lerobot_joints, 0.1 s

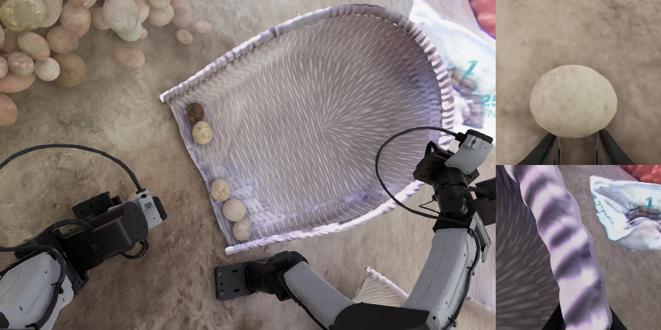R joints -58 66 63 -23 -17 -35, 240 -600 307, 70 -57 -43, -41 -82 41, 21. L joints -63 100 31 22 2 1, 164 -31 14, 28 -64 -72, -91 -41 1, 25. Camera 156 194 721, 10 -58 -80, -9 -81 58
{"right_j1.pos": -57.5, "right_j2.pos": 66.3, "right_j3.pos": 62.8, "right_j4.pos": -23.1, "right_j5.pos": -16.7, "right_j6.pos": -35.1, "right_grip.pos": 22, "left_j1.pos": -63.3, "left_j2.pos": 99.6, "left_j3.pos": 31.3, "left_j4.pos": 22.2, "left_j5.pos": 1.9, "left_j6.pos": 1.4, "left_grip.pos": 25}

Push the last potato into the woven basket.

{"right_j1.pos": -57.5, "right_j2.pos": 65.3, "right_j3.pos": 62.7, "right_j4.pos": -24.0, "right_j5.pos": -16.6, "right_j6.pos": -34.9, "right_grip.pos": 0, "left_j1.pos": -63.6, "left_j2.pos": 106.0, "left_j3.pos": 39.5, "left_j4.pos": 20.2, "left_j5.pos": 1.3, "left_j6.pos": 1.3, "left_grip.pos": 25}
